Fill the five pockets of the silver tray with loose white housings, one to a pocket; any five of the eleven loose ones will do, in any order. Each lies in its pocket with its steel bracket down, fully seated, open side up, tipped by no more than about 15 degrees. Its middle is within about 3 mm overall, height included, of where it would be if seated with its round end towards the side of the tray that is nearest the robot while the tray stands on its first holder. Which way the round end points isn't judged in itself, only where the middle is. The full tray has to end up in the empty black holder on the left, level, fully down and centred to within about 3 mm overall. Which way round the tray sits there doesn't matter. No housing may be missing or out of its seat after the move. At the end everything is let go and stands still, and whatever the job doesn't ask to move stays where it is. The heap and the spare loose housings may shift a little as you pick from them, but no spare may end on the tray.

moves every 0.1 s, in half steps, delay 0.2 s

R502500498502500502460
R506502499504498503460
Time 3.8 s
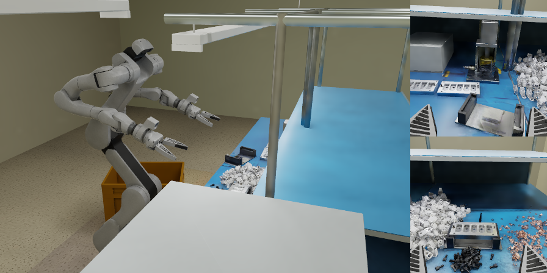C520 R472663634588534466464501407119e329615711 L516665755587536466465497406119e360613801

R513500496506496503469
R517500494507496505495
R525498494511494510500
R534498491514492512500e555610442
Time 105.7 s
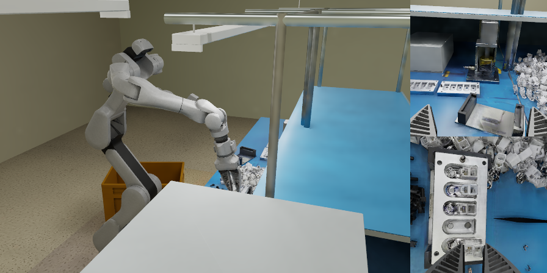C520 R530693596524597501590478461023e427593603 L516665755587536466465497406119e360613801

hold
hold
R500502500
R498506500
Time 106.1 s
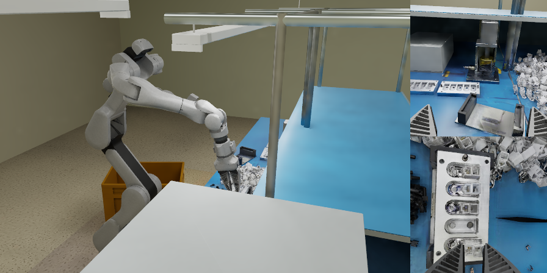C520 R530693596524597501590478461023e427593603 L516665755587536466465497406119e360613801

R498510500
R498510498
R496510497
R497508495
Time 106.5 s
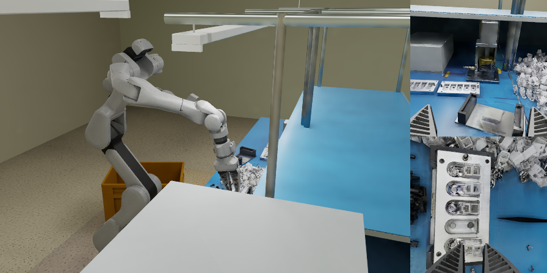C520 R530695596524597501590478461023e426593603 L516665755587536466465497406119e360613801

R497510495
R495510495
R495510495
R496512497
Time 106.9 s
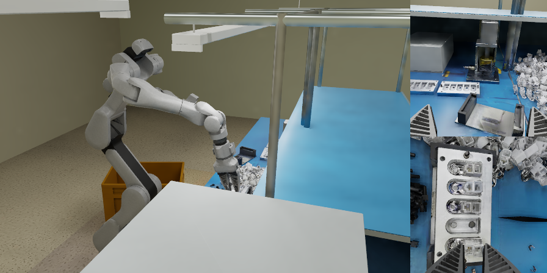C520 R529696596524597501589478461023e426594603 L516665755587536466465497406119e360613801

R498512500
R500512498
R500510498
R500506498
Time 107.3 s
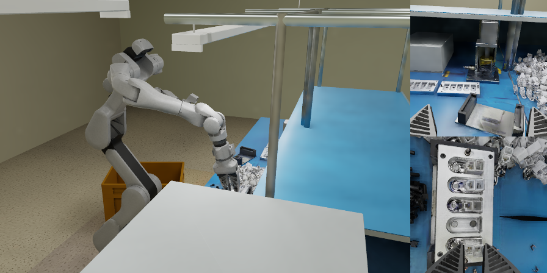C520 R529697596524597501589478461023e426594603 L516665755587536466465497406119e360613801

hold
hold
hold
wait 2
R498502500
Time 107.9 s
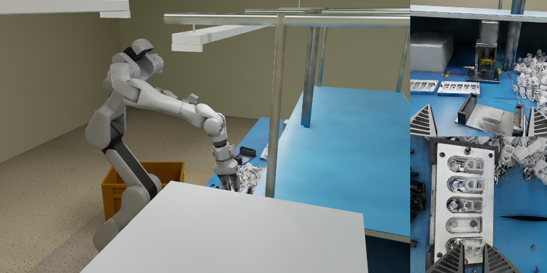C520 R529698596524597501590478461023e426595603 L516665755587536466465497406119e360613801

R496502497
R496502497500500500514
R498502500500500500509
R500500502500500500505
R498500502
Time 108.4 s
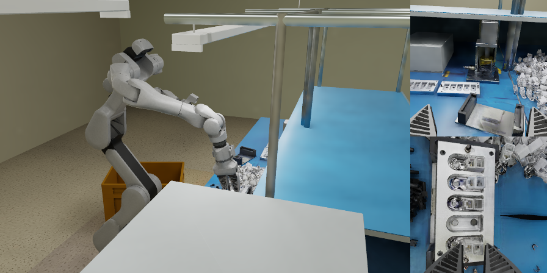C520 R529698595524597501589478461029e426595603 L516665755587536466465497406119e360613801

hold
hold
R504484499498498498500
R510468498
R510460500498500498500
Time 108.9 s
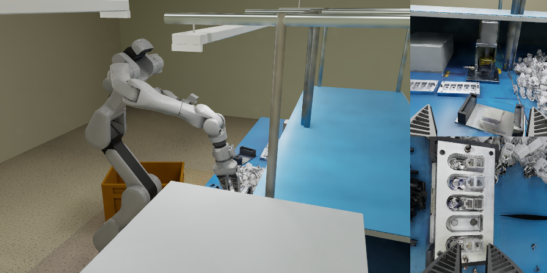C520 R529698595524597501589478461031e426594603 L516665755587536466465497406119e360613801

R506460503496502497500
R498470528491502495500
R492480551485500494500
R492486568481500493500
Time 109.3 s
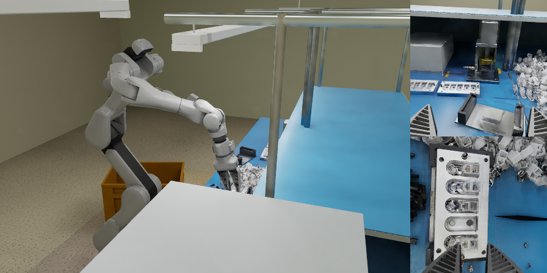C520 R530693597526597499589476462031e425592603 L516665755587536466465497406119e360613801

R495484570479500493500
R496486568481500493500
R502480567479500491500e528514512
R508474570479500489500e542520518
